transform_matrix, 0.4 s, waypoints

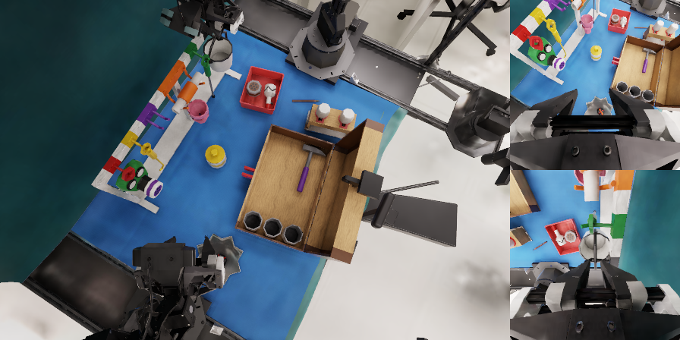R 227 -207 254, 0 -1 -100, 100 3 0, 17. L -1 254 282, 35 -61 -71, -86 -51 1, 59. Camera -118 201 891, 12 -22 -97, -87 -49 0
right matrix: -0.028 1.000 0.000 0.227 1.000 0.028 -0.007 -0.207 -0.007 -0.001 -1.000 0.254; gripper: 0.017
left matrix: 0.366 -0.861 0.353 -0.001 -0.604 -0.509 -0.613 0.254 0.708 0.011 -0.706 0.282; gripper: 0.059

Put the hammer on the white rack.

right matrix: -0.028 1.000 0.001 0.227 1.000 0.028 -0.006 -0.206 -0.006 0.001 -1.000 0.292; gripper: 0.018
left matrix: 0.365 -0.861 0.353 -0.001 -0.605 -0.508 -0.614 0.254 0.708 0.010 -0.706 0.282; gripper: 0.060
